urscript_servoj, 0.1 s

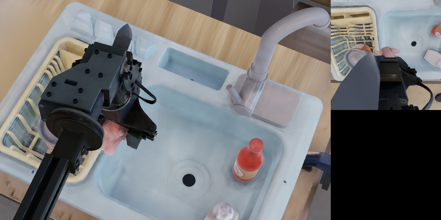R joints 10 -2 12 0 79 10, 285 49 107, -1 1 -100, 0 -100 -1, 37. Camera 97 -110 708, 36 18 -92, 45 -89 0
servoj([0.1739, -0.0360, 0.2160, 0.0056, 1.3796, 0.1736])
rq_move(72)

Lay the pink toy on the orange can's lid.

servoj([0.3789, -0.0115, 0.1972, -0.0004, 1.3872, 0.2650])
rq_move(255)
